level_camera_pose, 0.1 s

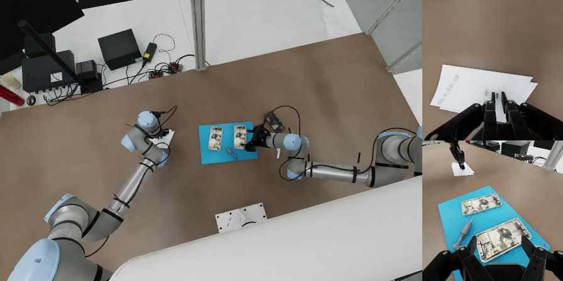R 203 1265 399, -63 71 31, 45 1 89, 87. L -281 1310 416, -1 100 5, 97 0 22, 16. Camera 1337, 1 96 29, 100 -1 0
R551816350437571531545501589087 L430828354499600505597500522016

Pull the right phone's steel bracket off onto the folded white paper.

R551816350437571532545500589087 L430824354499600505597500522020
